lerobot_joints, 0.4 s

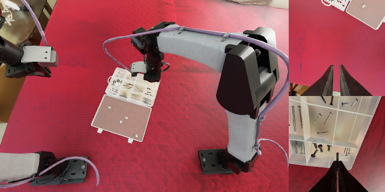R joints 37 129 105 -65 0 -43, 346 -48 63, 0 -1 -100, 99 -17 1, 2. L joints 10 95 86 -78 13 92, 306 327 199, 9 -20 -97, -99 -13 -6, 10. Camera 50 12 562, 40 -4 -92, -5 -100 2
{"right_j1.pos": 37.3, "right_j2.pos": 129.4, "right_j3.pos": 104.5, "right_j4.pos": -65.2, "right_j5.pos": 0.4, "right_j6.pos": -42.9, "right_grip.pos": 2, "left_j1.pos": 9.9, "left_j2.pos": 94.5, "left_j3.pos": 85.9, "left_j4.pos": -78.4, "left_j5.pos": 12.5, "left_j6.pos": 92.4, "left_grip.pos": 11}

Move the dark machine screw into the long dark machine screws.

{"right_j1.pos": 44.9, "right_j2.pos": 132.9, "right_j3.pos": 114.5, "right_j4.pos": -69.6, "right_j5.pos": -0.3, "right_j6.pos": -32.9, "right_grip.pos": 0, "left_j1.pos": 9.9, "left_j2.pos": 94.5, "left_j3.pos": 85.9, "left_j4.pos": -78.4, "left_j5.pos": 12.5, "left_j6.pos": 92.4, "left_grip.pos": 10}
